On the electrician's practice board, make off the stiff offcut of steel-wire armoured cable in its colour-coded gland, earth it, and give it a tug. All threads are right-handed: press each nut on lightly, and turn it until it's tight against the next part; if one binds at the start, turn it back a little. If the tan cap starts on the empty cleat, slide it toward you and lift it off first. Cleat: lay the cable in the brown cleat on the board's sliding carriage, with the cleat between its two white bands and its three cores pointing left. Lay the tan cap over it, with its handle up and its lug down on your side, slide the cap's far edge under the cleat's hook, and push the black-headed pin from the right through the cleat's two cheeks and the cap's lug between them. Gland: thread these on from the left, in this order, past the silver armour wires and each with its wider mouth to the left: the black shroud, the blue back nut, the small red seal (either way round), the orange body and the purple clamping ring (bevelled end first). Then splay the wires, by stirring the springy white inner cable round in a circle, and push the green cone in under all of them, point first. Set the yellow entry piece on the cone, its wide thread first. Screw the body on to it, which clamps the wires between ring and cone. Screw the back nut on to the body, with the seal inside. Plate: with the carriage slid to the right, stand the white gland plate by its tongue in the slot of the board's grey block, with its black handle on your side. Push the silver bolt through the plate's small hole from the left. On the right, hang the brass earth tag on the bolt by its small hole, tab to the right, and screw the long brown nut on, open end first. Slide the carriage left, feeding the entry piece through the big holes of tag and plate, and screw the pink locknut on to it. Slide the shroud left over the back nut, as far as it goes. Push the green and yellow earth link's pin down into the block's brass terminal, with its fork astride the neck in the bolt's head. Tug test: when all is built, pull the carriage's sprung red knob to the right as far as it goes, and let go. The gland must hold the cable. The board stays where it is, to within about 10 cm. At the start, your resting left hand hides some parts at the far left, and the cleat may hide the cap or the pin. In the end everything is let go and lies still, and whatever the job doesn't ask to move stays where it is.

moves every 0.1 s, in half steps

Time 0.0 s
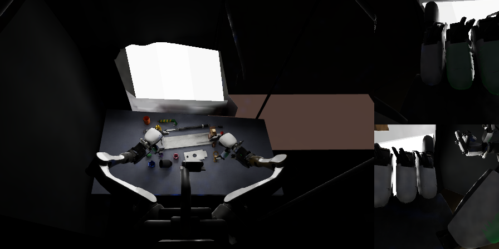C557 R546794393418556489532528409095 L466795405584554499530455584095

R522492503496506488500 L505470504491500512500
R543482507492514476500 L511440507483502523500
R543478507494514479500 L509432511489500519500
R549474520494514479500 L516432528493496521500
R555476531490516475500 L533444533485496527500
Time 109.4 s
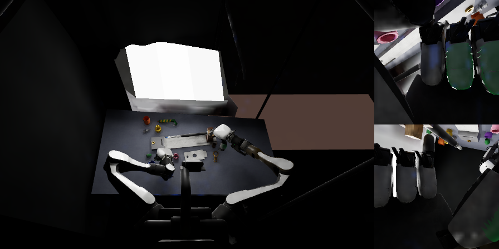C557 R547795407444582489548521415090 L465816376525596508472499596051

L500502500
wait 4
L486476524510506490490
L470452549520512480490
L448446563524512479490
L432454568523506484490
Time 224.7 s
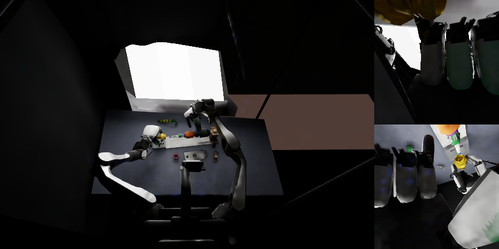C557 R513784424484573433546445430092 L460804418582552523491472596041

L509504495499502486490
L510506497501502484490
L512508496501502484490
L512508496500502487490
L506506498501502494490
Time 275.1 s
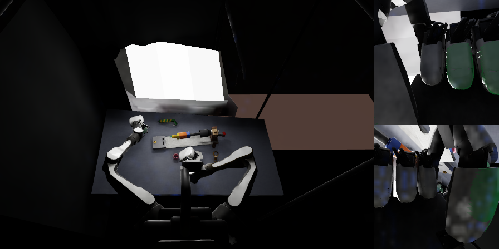C557 R506801371487599498517500402015 L426816440554577534446500584018

R457436503496502541490
R450446514496502541490
R446450522496502541490
R445458527495502539490
R443464534495504539490
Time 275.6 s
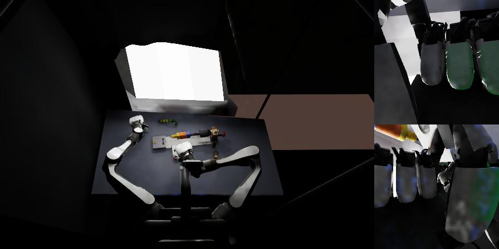C557 R493791372456590493517500401015 L426816440554577534446500584018

R443472541496504541490
R442476545496504541490
R445482550497504538490
R448488553497504538490
R447496556497502538490
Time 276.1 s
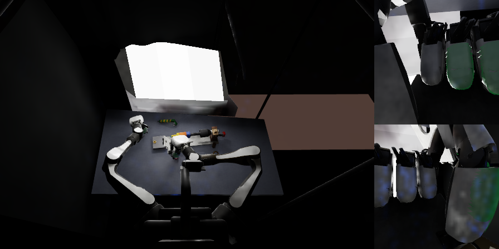C557 R477785383424564491512500401015 L426816440554577534446500584018

R449502558495502536490
R471504538499500521490
R478508537499500518490
R474508538497502522490
R476510541499502521490
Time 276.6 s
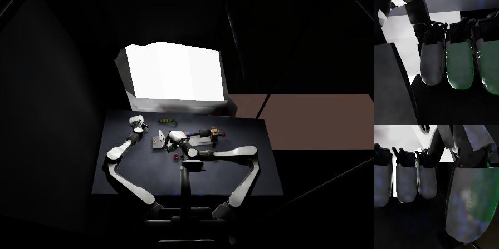C557 R469785393411544489512499401015 L426816440554577534446500584018

R488508527500502513490
R494510525500500510490
R493510523499500511490
R496512524500500510490
R499510521501502507490
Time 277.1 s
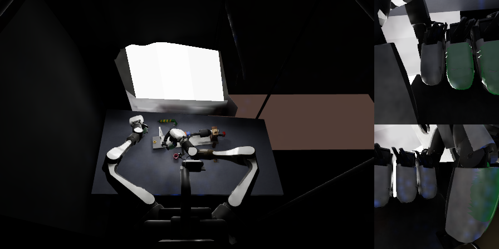C557 R467788398407534489511499401015 L426816440554577534446500584018

R500510520501502507490
R496506518501502507490
R498508517501500507490
R497506515501500507490
R499504511
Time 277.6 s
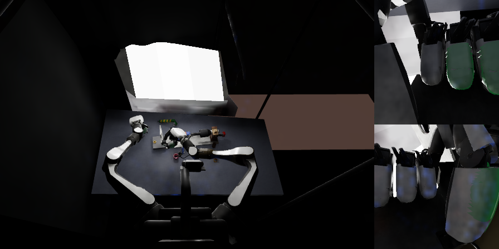C557 R467789401405528489511499401015 L426816440554577534446500584018

R501502507
hold
hold
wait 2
R500502503501500502490
R501508504
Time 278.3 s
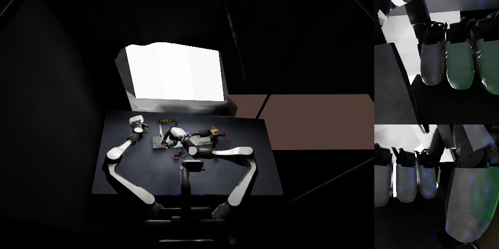C557 R466789402404527489511499401015 L426816440554577534446500584018

R502512506500500503490
R502514506501500504490
R502510503
R501506502
hold
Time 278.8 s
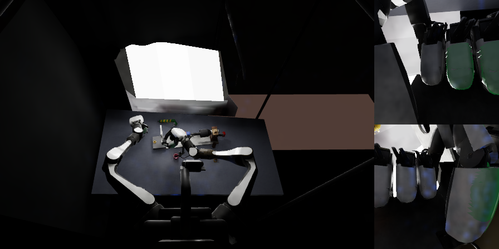C557 R467792403404526489511500401015 L426816440554577534446500584018

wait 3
R500500500
R502504499500498500490
R502504499
R502506499
R503506500
R503506500
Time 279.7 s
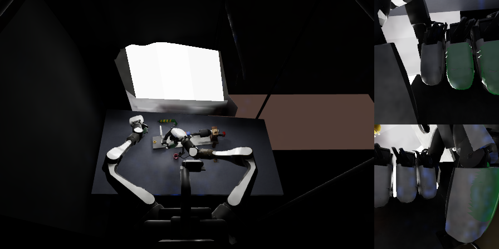C557 R467792402404525488513500401015 L426816440554577534446500584018

R501506502
R500508500
R500508500
R500510500
R499512498
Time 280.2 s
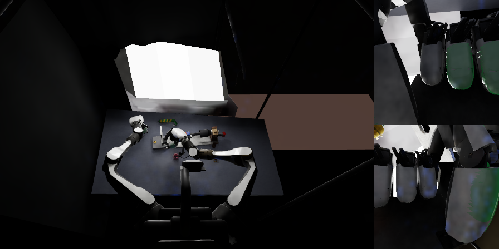C557 R467793403404525488512500401015 L426816440554577534446500584018

R500514497
R499516496
R500518497
R502520496
R503524498
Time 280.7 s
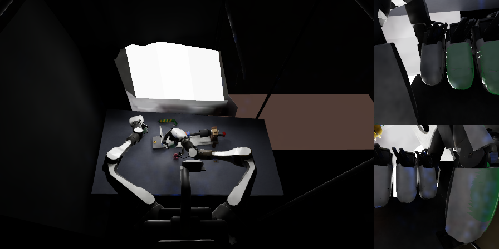C557 R466793403404524488512502401015 L426816440554577534446500584018

R505524496
R506526498
R509526498496500495490
R509526498496500495490
R510526497496502495490
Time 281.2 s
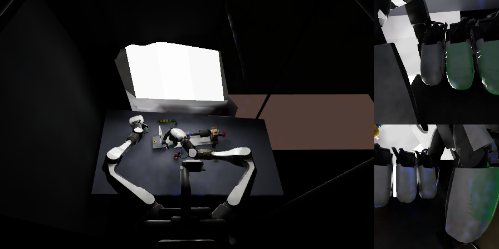C557 R465793403403523488513503401015 L426816440554577534446500584018

R510526497495502494490
R509524498496502495490
R510522500496502495490
R511518501
R504506499
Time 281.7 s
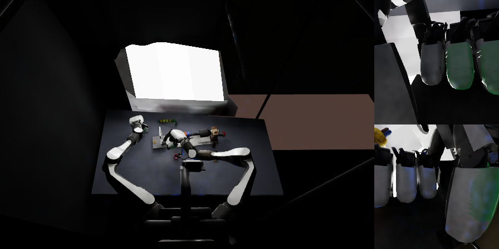C557 R466796402404524488513501401015 L426816440554577534446500584018

R503506500
R503504500
R503504500
R503504500
hold
hold
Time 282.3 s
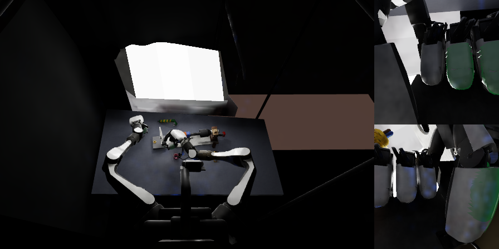C557 R466797402404525488513500401015 L426816440554577534446500584018

hold
R497494500
R494488499
R494488499
R496490501501500502523 L506476485506510505490
R497490502501500502523 L514450472513518507490
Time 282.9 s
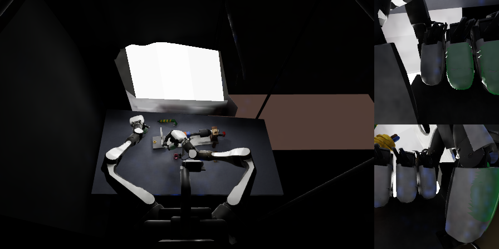C557 R467798402404526488512500401018 L428814439554577534450497587018

R497492502501500502517 L513438465515522506490
R500490500495506496523 L510438457515520506490
R503488498488512491520 L509440450516520508490
R502484496485516494515 L511446449516520508490
R502482499485516494522 L518452445515520509490
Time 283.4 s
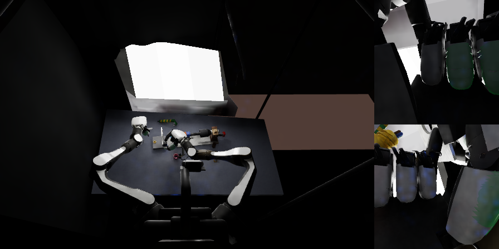C557 R468797402405532493504492400039 L434800429558574534467483593018

R503484498484516492519 L520454444516520511490
R502484496485516494515 L522456447516520508490
R498486497492510499510 L510474464509512505490
R495490496493508498519 L509484473508510507490
R495494496491508495518 L518486478509510505490
